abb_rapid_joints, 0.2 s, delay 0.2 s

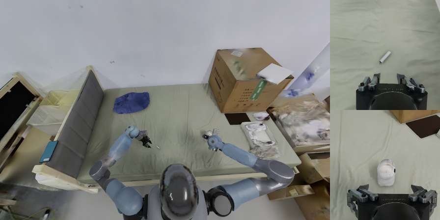R joints -128 -15 86 120 138 -9 66, 492 -381 167, 52 -24 -82, -42 -91 1, 102. L joints 1 -43 31 -82 -3 21 79, 504 168 62, -3 -39 -92, -99 12 -2, 42. Camera -61 39 1261, 64 -2 -77, -6 -100 -2
T_ROB_R: MoveAbsJ [-127.9,-15.1,86.5,119.7,138.3,-8.7,66.0], vmax, fine, tool0;
T_ROB_R: g_MoveTo 102.3;
T_ROB_L: MoveAbsJ [1.0,-43.1,31.3,-82.4,-2.7,21.3,79.5], vmax, fine, tool0;
T_ROB_L: g_MoveTo 41.9;

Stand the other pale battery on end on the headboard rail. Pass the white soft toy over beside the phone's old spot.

T_ROB_R: g_MoveTo 103.4;
T_ROB_L: MoveAbsJ [-14.5,-53.1,48.8,-84.5,9.6,14.1,85.1], vmax, fine, tool0;
T_ROB_L: g_MoveTo 41.6;
